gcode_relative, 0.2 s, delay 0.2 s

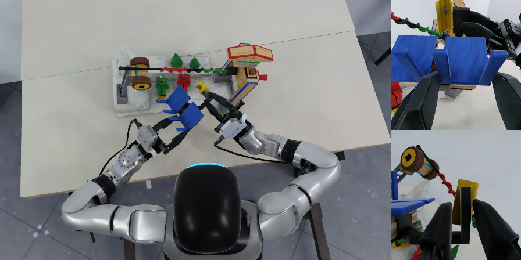R 315 -16 201, 61 72 33, 48 -67 56, 21. L 261 68 154, 55 -83 12, -83 -54 11, 47. Camera -32 36 1013, 31 -1 -95, -4 -100 0

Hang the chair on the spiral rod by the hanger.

T1 G91 G1 X-0.3 Y-0.1 Z0.6 A-0.1 B0.2 C-0.3 S0.0
T2 G91 G1 X0.0 Y0.0 Z0.0 A0.0 B0.0 C0.0 S33.8
